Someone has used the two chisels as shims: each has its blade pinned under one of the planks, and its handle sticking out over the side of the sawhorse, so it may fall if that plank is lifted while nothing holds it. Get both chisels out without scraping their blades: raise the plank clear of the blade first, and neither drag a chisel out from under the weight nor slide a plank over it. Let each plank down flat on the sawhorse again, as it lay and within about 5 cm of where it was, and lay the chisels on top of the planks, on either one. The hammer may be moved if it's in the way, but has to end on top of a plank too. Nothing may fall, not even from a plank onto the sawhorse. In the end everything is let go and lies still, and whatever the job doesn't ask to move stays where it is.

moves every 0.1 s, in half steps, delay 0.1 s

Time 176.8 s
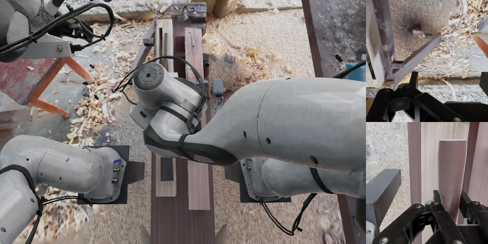C578 R483692293501600496600500502031e568557252 L417649346502598522400502499089e400567214

R492532507 L486536490489500506500
R494530506 L488536489489500504500
R494530506 L488536489489500504500
R494532506 L488536489489500504500
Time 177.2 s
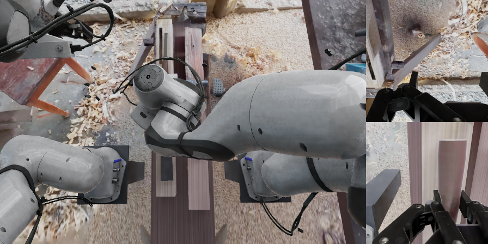C578 R482695294501600496600499502031e566557255 L417649346502598522400502499089e400567214

R496530506 L489536491491500503500
R495524504 L489534491491500503500
R495520504 L487530494491500505500
R495514504 L489526498493500504500
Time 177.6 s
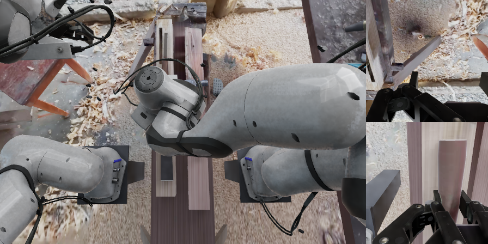C578 R482697294501600496600499502031e565558257 L417650345502598521400502499089e400567215

R495512504 L489524498493500504500
R495512504 L491524497492500503500
R495512504 L491524497492500503500
R495512504 L491524497492500503500
R496512506 L491524497492500503500
R496512506 L491524497492500503500
R497512503 L491522499495500504500
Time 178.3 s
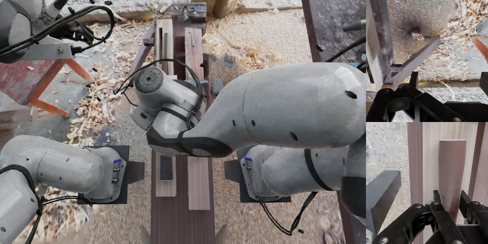C578 R482697294501600496600499502031e565558257 L416652345501598519400502499089e400567215

R499510503 L494514500
R499510503 L496506501
R499510503
R499510503
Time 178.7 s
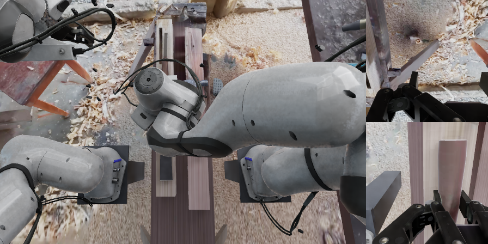C578 R482697294501600496600500502031e564558258 L415654345500598518400500499089e400566217

R499510503
R499510503
R500510500
R502508499
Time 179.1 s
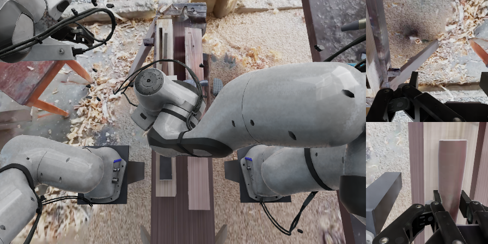C578 R481698294500600498600500501031e564558258 L415654345500598518400500499089e400566217

R502508499
R502508499
R502508499
R502508499
R502508499
R502508499
R502508499500500500527
R502506499500500500527
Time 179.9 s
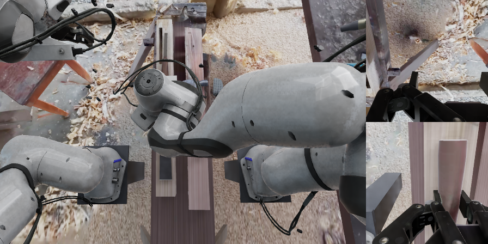C578 R481698294500600498600500501031e564558258 L415654345500598518400500499089e400566217

R502504499500500500527
R504502499499500498519
R503488497499500498509
R501474497
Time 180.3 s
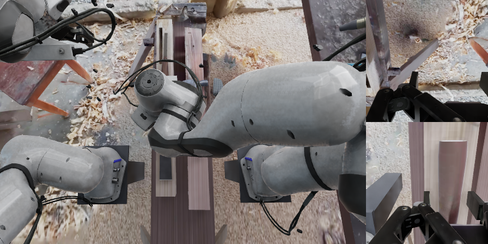C578 R481698295500600498600500501058e564558258 L415653345500598518400500499089e400566216

R503448497
R503424497
R511400494
R517386494
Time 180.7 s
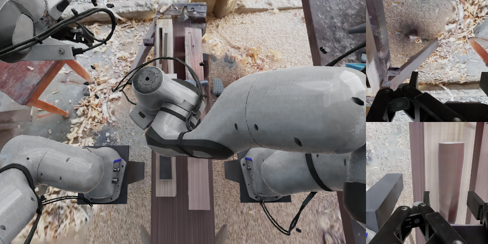C578 R481692295500600498600500499058e567557253 L415653345500598518400500499089e400566216

R533376491
R545370489
R552374485498494501500
R553380482497494503500
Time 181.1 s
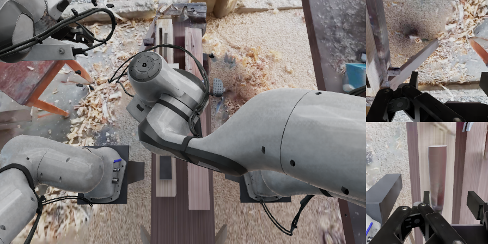C578 R484679297502600499600498499058e573557242 L415653345500598518400500499089e400566216

R544402479497494503500
R537422477495494504500
R523450475492494503500
R514472474492494503500
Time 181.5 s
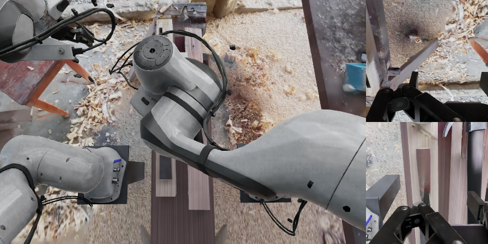C578 R490666298502600502600498498058e581559231 L415653345500598518400500499089e400566216

R508484474491492503500
R504490475491492503500
R504492475491494503500
R504490475491494503500
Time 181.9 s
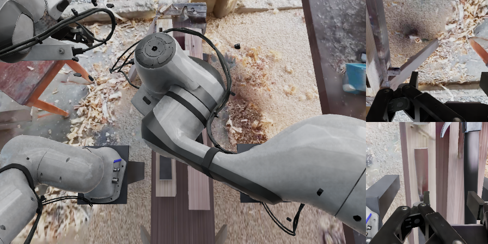C578 R491664298501600502600499499058e583560229 L415653345500598518400500499089e400566216

R504490475491494503500
R504490475491494503500
R504490475491494503500
R504490473491494503500
R504490480492494503500
R504492486
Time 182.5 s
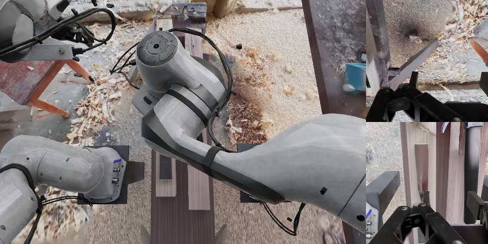C578 R491664296501600499600499500058e583560229 L415653345500598518400500499089e400566216

R503496491
R504498492
R502498493
R502498493
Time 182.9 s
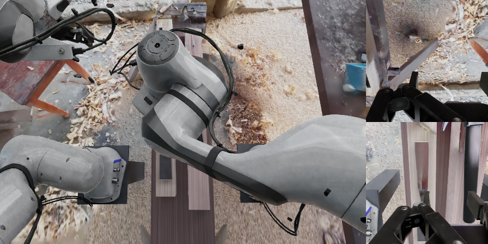C578 R491664295500600498600500501058e584560229 L415653345500598518400500499089e400566216

R502496493
R502496493
R502496493
R502496493
R502496493
R502496493
R501498496
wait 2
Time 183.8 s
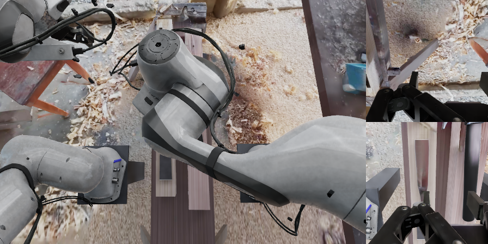C578 R491663295500600498600500502058e584560229 L415653345500598518400500499089e400566216

hold
hold
hold
hold
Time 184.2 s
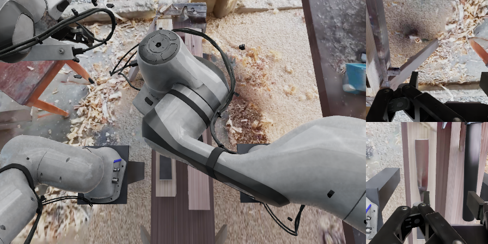C578 R491663294500600498600500502058e584560229 L415653345500598518400500499089e400566216

hold
hold
hold
hold
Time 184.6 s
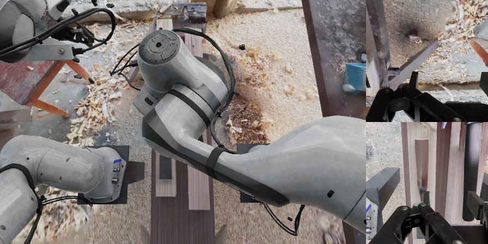C578 R491663294500600498600500502058e584560229 L415653345500598518400500499089e400566216

hold
hold
hold
hold
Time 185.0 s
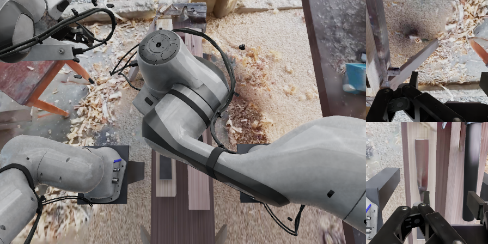C578 R491663294500600498600500502058e584560229 L415653345500598518400500499089e400566216

done
